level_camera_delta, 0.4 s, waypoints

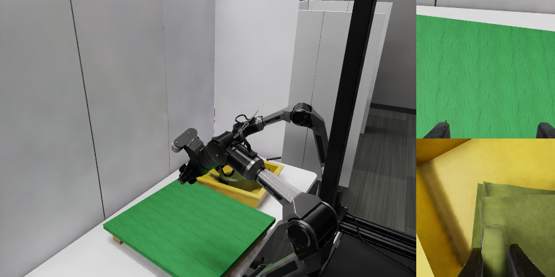R 48 755 1286, -36 90 25, 79 16 59, 12. L -53 497 819, -42 68 61, 65 -25 72, 46. Camera 866, 0 43 90, 100 0 0

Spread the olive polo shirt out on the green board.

R518437503499498502488 L504499507514489478499
